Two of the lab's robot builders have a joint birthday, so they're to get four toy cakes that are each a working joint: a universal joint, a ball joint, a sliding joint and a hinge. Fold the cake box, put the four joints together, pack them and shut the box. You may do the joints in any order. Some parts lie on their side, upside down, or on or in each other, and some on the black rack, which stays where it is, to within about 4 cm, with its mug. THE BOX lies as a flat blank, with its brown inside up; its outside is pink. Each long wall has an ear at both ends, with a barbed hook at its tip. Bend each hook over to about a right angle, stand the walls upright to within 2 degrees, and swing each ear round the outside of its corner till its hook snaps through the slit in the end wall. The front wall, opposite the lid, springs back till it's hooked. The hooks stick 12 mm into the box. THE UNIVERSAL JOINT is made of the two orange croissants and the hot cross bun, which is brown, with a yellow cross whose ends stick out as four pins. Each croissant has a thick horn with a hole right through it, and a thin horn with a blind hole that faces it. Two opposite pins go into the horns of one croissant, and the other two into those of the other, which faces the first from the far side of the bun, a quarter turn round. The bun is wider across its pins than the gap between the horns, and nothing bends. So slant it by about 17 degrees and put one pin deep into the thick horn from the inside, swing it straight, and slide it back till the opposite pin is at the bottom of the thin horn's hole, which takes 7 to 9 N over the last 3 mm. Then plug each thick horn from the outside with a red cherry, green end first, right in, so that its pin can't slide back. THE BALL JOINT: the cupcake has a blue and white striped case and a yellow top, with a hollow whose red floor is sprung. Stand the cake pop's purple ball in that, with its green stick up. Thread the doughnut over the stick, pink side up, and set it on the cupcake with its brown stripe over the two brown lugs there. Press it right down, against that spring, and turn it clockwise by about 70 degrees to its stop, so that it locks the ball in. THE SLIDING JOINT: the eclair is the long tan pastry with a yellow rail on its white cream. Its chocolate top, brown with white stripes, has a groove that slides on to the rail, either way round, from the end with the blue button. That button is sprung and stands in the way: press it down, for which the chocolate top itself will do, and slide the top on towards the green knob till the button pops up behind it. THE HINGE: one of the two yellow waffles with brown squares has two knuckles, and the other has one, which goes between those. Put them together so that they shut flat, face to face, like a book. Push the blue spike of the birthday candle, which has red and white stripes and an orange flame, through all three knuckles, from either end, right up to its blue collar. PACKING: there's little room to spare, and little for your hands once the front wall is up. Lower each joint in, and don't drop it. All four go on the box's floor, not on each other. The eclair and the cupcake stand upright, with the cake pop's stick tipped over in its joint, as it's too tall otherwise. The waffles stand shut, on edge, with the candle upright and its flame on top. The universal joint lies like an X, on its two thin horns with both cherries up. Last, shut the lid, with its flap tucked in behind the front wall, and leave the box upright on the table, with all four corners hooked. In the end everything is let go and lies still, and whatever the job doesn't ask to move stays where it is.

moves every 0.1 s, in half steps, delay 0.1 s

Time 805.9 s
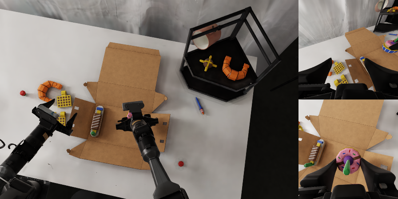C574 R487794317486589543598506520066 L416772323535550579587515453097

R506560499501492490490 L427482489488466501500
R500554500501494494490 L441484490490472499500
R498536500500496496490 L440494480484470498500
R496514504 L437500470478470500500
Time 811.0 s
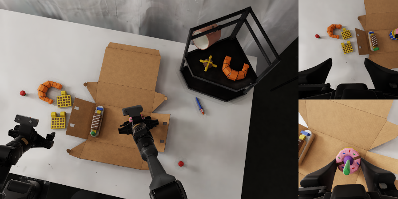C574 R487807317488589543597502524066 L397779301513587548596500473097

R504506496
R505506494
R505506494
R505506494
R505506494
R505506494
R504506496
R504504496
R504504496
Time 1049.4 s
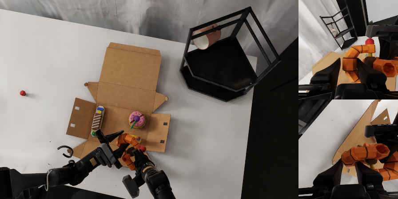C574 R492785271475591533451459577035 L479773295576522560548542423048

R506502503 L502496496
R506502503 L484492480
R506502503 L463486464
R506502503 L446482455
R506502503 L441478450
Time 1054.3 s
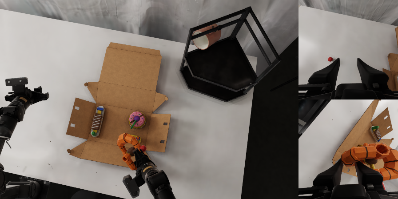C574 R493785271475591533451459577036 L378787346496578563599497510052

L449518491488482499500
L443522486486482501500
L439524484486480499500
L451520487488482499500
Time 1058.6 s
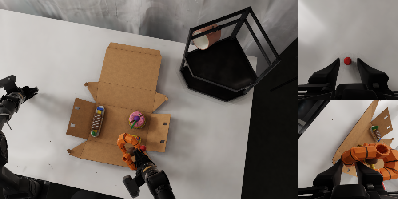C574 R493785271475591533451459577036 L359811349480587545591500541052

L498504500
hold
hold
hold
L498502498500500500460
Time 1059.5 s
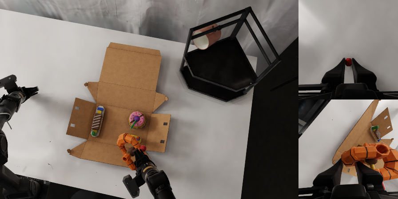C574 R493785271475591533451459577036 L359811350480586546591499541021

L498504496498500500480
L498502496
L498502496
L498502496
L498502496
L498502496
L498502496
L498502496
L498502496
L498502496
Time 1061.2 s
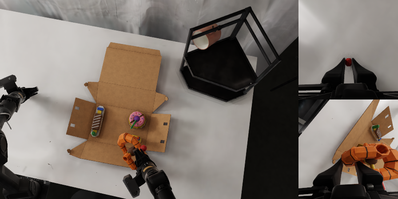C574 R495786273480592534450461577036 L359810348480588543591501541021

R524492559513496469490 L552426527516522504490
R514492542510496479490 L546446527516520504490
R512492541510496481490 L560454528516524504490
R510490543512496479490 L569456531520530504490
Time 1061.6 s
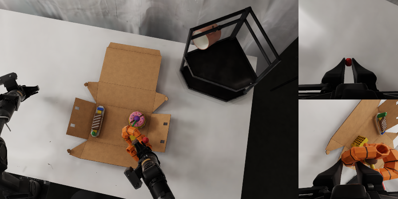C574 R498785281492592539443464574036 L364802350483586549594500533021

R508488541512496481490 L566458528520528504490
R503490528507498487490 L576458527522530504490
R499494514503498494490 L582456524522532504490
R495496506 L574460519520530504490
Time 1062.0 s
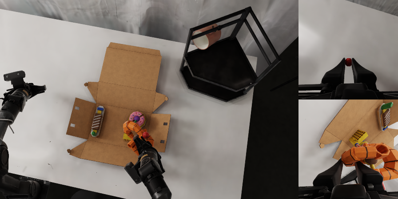C574 R500784286499590543439465571036 L375798354489581558598500518021

R496496504 L577456517520532506490
R496496504 L581454514522532504490
R496496504 L575458511520528504490
R496498502 L578456508522530504490
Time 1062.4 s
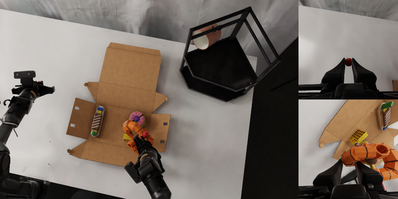C574 R500784286500590543439465571036 L386793355497576565600502501021

R496498502 L584454506524532504490
R496498502 L576456505522530502490
R496498502 L580454502524530502490
R496498502 L583450496524532504490
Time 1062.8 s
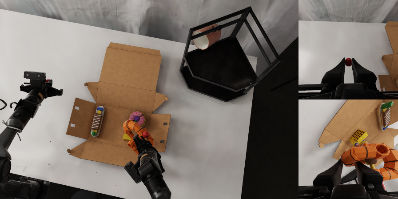C574 R500784286500590543439465571036 L397788355506570571599505487021

R496498502 L577454495522530504490
R496498502 L579452492524530504490
L584452488526532505490
L578456487524530504490
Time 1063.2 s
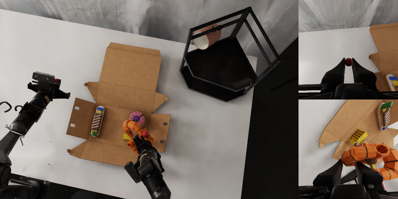C574 R500784286500590543439465571036 L408783354516564575596509472021

L580452484526530505490
L583450478526528503490
L576452479524526500490
L575450475526526501490
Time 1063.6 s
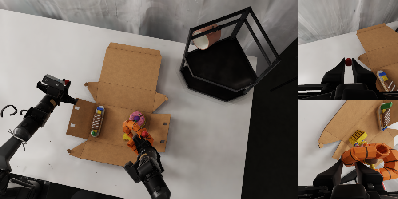C574 R499784286499590543439465571036 L420778350527556578589516458021

L577450471526528501490
L571452473524526500490
L572450467526526501490
L574450461526528499490
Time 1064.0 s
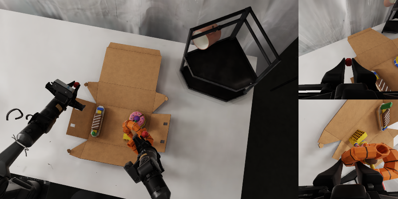C574 R499784286499590543439465571036 L430773346537549579582522447021

L566452462526526501490
L566452460526526499490
L569450452528528501490
L565454454526526499490
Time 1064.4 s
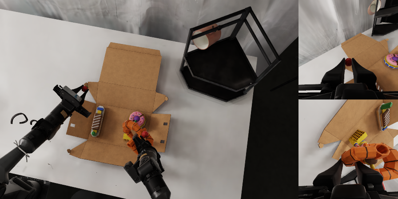C574 R499784286499590543439465571036 L441768339548541578573531439021

L563454450526526499490
L564452446528526497490
L557454447526524497490
L556454443526524497490
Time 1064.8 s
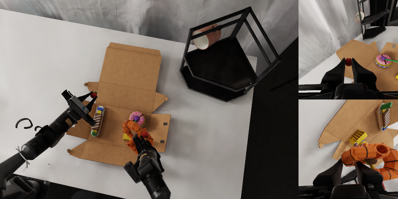C574 R499784286499590543439465571036 L450764331558533574563540433021

L556456437528526497490
L550458441526524497490
L548460436526524497490
L549460428526524497490
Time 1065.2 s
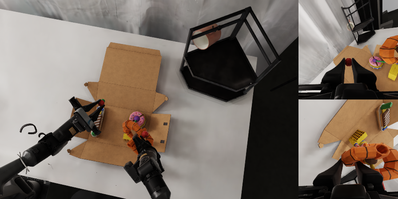C574 R499784286499590543439465571036 L458760322568525569553549431021

L545464434526522497490
L541466430526524497490
L540470423528524497490
L535472427524522496490
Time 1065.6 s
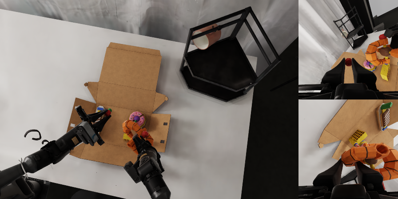C574 R499784286499590543439465571036 L465758311576518562542559431021

L533476425526524499490
L532482421526524499490
L527484424524522498490
L526494422526522501490
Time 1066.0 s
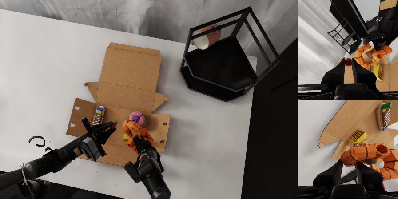C574 R499784286499590543439465571036 L470758299584513553531569434021

L524502422526522503490
L521504426524520502490
L517516433520520506490
L512526443515518508490
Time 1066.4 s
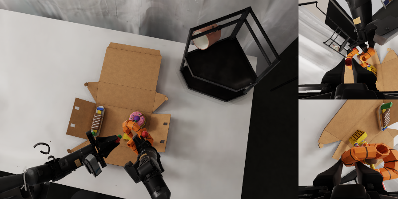C574 R499784286499590543439465571036 L473760287589511545520578441021

L511530449513514509490
L510526455511514507490
L509518465510510505490
L512514481506508501490
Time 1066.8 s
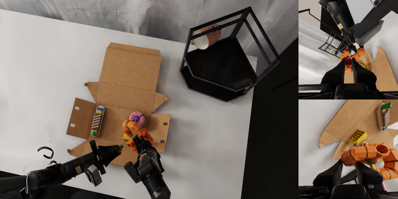C574 R499784286499590543439465571036 L474766280591514539511583445021

L515510491504506500490
L514510497
L514506497502504498490
L516502500502504496490
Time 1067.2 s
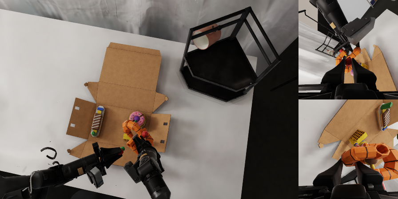C574 R499784286499590543439465571036 L475769280591517538507584446021

L518500500502504496490
L518498500503504494490
L516492500503504494490
L512486497503504492490
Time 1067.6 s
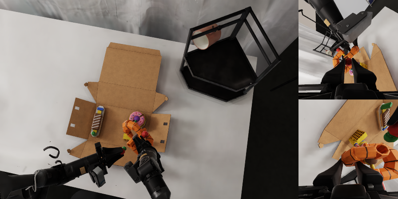C574 R499784286499590543439465571036 L476772281591518537505584446021

L510482497501504492490
L511482495501502492490
L511484495499502492490
L511484495501502492490
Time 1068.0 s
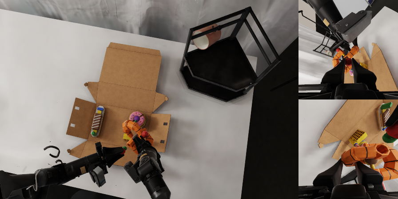C574 R499784286499590543439465571036 L476772281591518537505585447021

L510484499501502492490
L510484497501502492490
L510484497501502492490
L508482497499502492490
L508482497499502494490
L509482495499502494490
L511484495501502494490
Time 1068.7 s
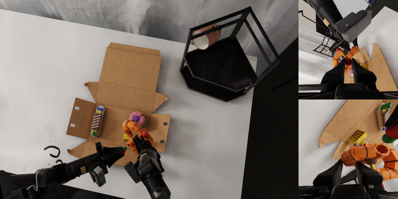C574 R499784286499590543439465571036 L476772281591518537505585447021

L509484495501502492490
L508482497501502492490
L508482497501502492490
L508484497501502494490
L508484497501502494490
L508484497501502494490
L508484497501502494490
L509484495501502494490
L506486497501502494490
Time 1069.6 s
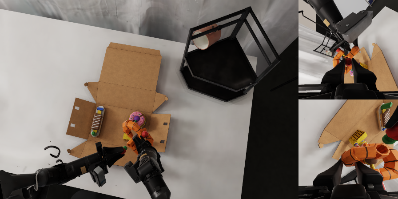C574 R499784286499590543439465571036 L477772281591517537505585447021

L504490496
L504490496
L504490496
L508492501
L512496503
L514498505
L513500507
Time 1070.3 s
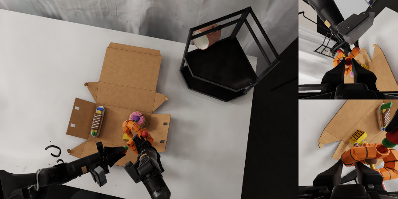C574 R499784286499590543439465571036 L478771281592517536506585447021

L510498505
L506496501
L504494498
L504494498
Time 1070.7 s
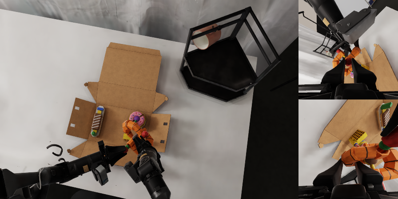C574 R499784286499590543439465571036 L479772282592516536506585447021

L504496498
L504494498
L504494498
L504494498
L504494498
L504494498
L504496498
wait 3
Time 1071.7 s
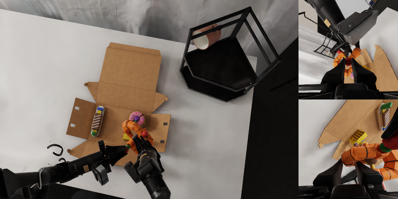C574 R499784286499590543439465571036 L479771282592515536507584447021

hold
L500502500
hold
hold
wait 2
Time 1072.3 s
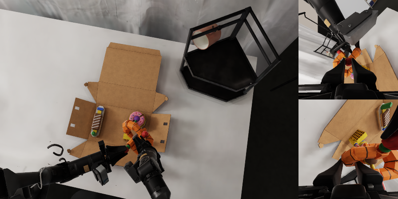C574 R500784286499590543439465571036 L479771282592515536507585447021

hold
L502504502
L505506507
L507506511
L509504513
L511502513
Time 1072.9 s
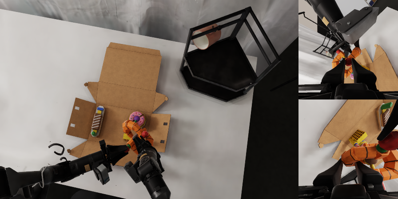C574 R500784286500590543439466571036 L480772283592515536507584447021

L511504513
R496498502 L509506511
R494496501504498502490 L503506508
R490494501 L501506506500498500490
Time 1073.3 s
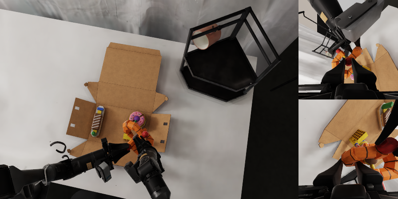C574 R500784286500590543439466571036 L482773285592515536507584447021

R490494503504496502490 L499506506500498502490
R490494503504496504490 L500506504
R488494501504496504490 L500506504
R492496501502498504490 L500504502
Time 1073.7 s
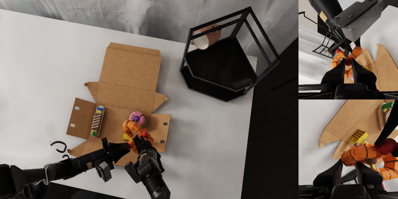C574 R500784286500590543438466571035 L482773285592515536507585447021

R496498502 L500502500
R498498502502500502490 L500498500500498500490
R500500502 L500496500
hold
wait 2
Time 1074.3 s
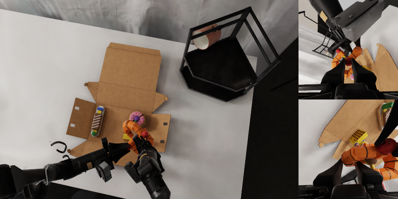C574 R500784286500590543438466571036 L482773285592515536508584447021

hold
L500498500502500500524
L500498500500500500524
L500498500500502500519
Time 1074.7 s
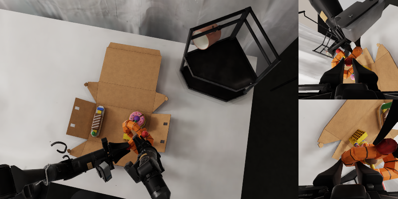C574 R499784287499590544438465570036 L482773285592515537508585447041

hold
R502500496
R502500496
hold
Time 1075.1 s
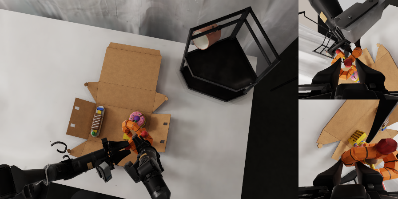C574 R499784287499590544439464570036 L482773284592515536507585447044

L471496489
L444492478
L450496481
L442496480498498500500
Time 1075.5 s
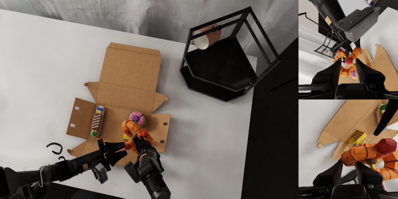C574 R499784287499590544439464570036 L476771282592514536508585447044

L431494481
L441498484
L447508511485488507500
L448514535473478509500
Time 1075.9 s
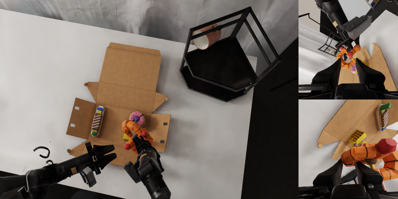C574 R499784287499590544439464570036 L468769281592514537509584446044

L445524549463472512500
L444530555459468512500
L445530553459468512500
L447526551459468510500
